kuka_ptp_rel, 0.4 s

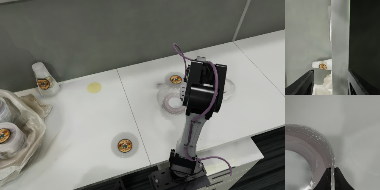R joints -33 102 60 -38 -3 -10, 289 -388 54, 18 -5 -98, -38 -93 -2, 4. L joints -125 158 56 -78 -70 -90, 48 6 1, 97 -26 0, 0 1 -100, 41. Camera -221 4 855, 60 -20 -78, -32 -95 0

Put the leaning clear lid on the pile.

R: GRIP(0.0)
L: PTP_REL {A1 0.00, A2 0.00, A3 0.00, A4 0.17, A5 0.00, A6 0.00}
L: GRIP(40.0)
